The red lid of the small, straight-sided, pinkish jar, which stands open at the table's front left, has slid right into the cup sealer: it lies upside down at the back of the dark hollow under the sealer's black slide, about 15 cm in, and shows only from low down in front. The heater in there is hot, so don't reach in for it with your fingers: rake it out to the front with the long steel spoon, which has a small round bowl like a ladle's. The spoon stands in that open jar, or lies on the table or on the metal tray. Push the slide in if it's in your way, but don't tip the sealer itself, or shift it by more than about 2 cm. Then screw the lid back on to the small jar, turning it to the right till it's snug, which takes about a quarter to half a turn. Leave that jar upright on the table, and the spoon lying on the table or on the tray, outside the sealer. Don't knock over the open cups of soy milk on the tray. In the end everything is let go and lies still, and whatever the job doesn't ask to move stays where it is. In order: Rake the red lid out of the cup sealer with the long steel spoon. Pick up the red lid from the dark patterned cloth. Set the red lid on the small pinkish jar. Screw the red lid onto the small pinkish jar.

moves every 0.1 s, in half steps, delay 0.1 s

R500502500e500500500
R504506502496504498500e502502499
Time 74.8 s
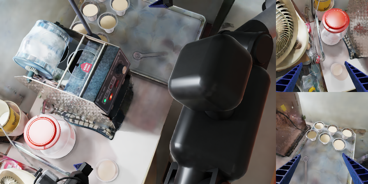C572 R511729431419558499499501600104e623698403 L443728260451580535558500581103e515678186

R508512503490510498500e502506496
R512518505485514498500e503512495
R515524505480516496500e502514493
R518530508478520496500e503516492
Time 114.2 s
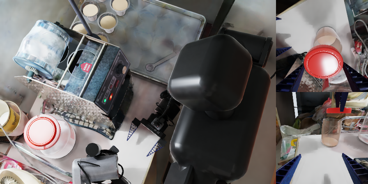C572 R500791290439507421421492560102e596750372 L469768274498600506432503426088e487701204

R492506497499502496500e479500521 L499502496497498500490e493484504
R496510495 L498500494494498500490
R496508495 L499500496496498498490
R495508497499502498500 L499502498499498498490
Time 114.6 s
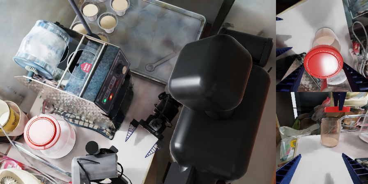C572 R498792289439507421421495561102e593751373 L468768273499600504434502425088e485700205

R493506495497502497500 L499502496497496500490
R493506498e485500510 L499502496
R493506498499502496500e483500515 L500502497497498500490e493486504
R497510497 L500502497496498498490e493484504
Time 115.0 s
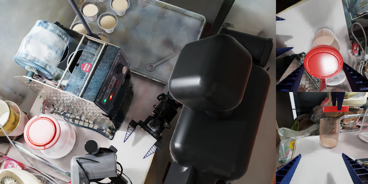C572 R496792288438506422422497562102e591751373 L468769273499600502435501424088e485700206

R497508497499502496500 L499500496496498498490
R495508497 L499502496
R493506495 L499502496497496500490
R496506498
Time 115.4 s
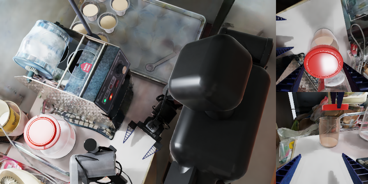C572 R496793287437507422422498563102e590752373 L468769272499600500437500422088e484698206

Re491500508
hold
R503506500
R501506502
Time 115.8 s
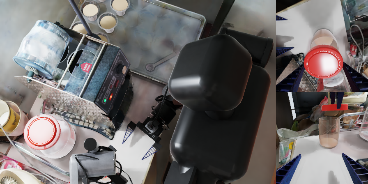C572 R495793287437506422422499563102e589752374 L467769272499600500438500422088e484698207

R503506503
R501504502
hold
hold
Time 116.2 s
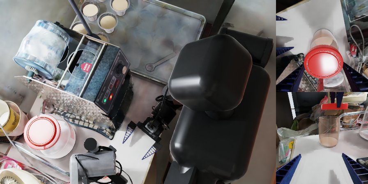C572 R495794287437507423422499563102e589752374 L468769272499600500438499422088e484698207

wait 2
L503504497
L505510496
L506514495
L506516495
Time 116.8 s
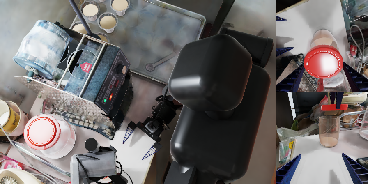C572 R495794287437507423422499563102e589752374 L468770272499600500437499422088e484698206

L506516495
L508514493
L506510495
L505512496
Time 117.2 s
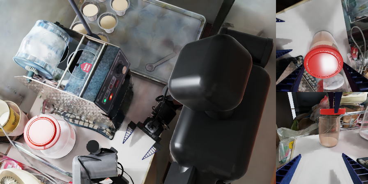C572 R495794287437507423422499563102e589752374 L469772271499600500438499422088e485699206

L505514496
L506516495
L506516495
L506516495
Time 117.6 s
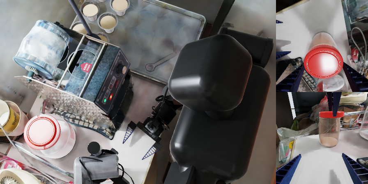C572 R495794287437507423422499563102e589752374 L469775270499600500438499422088e486700205

L507512496
L507512496
L505512496
L503510497
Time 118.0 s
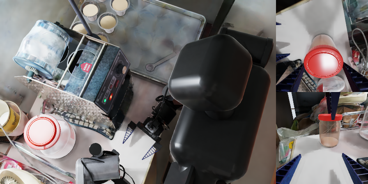C572 R495794287437507423422499563102e589752374 L470777269499600500438499422088e486701204

L502508499
L503510500
L503510500
L503508500
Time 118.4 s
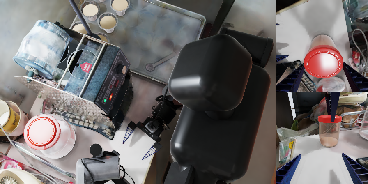C572 R495794287437507423422499563102e589752374 L469779269499600500438499422088e487701204

L504506499
L504504499
L504504499
L504502499
L504502499
L504502499
L504500499
L504500499
L500500500
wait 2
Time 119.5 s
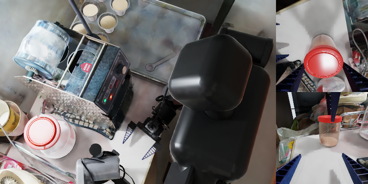C572 R495794287437507423422499563102e589752374 L469779269499600500438499422088e487701204

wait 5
R492500491499500498500 L512500505
R484500482 L522500510
R482500476 L528500513
R487502482 L521500508
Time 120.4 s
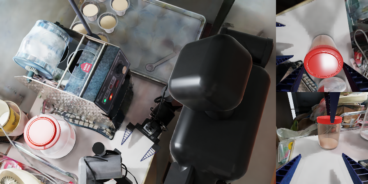C572 R493794285437507423422499563102e587752373 L472779271499600500438499422088e486702205

R490502485 L521500508
R490502485 L524500509
R490500482 L525500510
R491500487 L521500508
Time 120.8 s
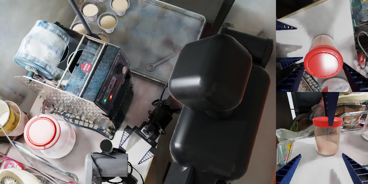C572 R491794282437507423422500563102e584753371 L476779272499600500438499422088e486704206

R492500488 L518500508
R492502488 L518500508e502518506
R492502488 L517500507e502518506
R494502490 L515502505
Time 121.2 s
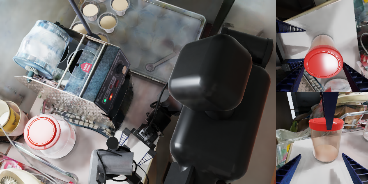C572 R489794280437507423422500563102e582754370 L480779274499600500437499422088e485706208

R494500490e484502500 L512500505
R495500491e486500502 L514500504
R498502494499498498500 L511500504
R497504497 L508500503
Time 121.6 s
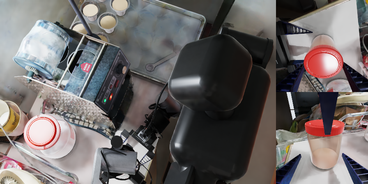C572 R488793278437507422422500563102e580754369 L482779275499600500438499422088e485708209

R495502494 L508500503
R496500493 L510500505
R496500493 L508500503
R496500493 L508500503
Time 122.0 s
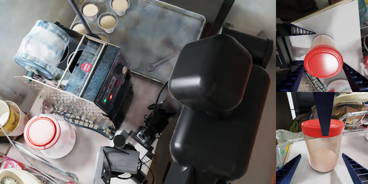C572 R487794278438507422422500563102e579754369 L484779276499600500438499422088e485709209

R496500493 L510500502
R498500494 L508500503
R496500495 L508500503
R495500494 L508500503
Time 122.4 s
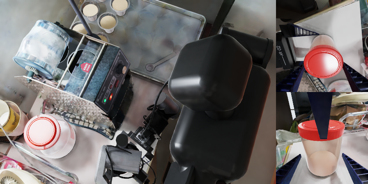C572 R487794277438507422422500563102e578754368 L485779276499600500438499422088e485710210

R496500493 L508500503
R496500493 L508500503
R498500494 L508500503
R499500496 L506500500
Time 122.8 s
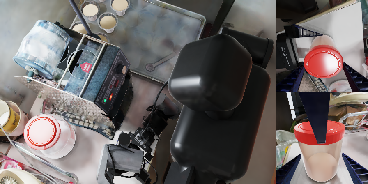C572 R486794276438507422422500563102e578755368 L486779277499600500438499422088e484711211

hold
hold
hold
R499502498498500501460
R499500498498500501460
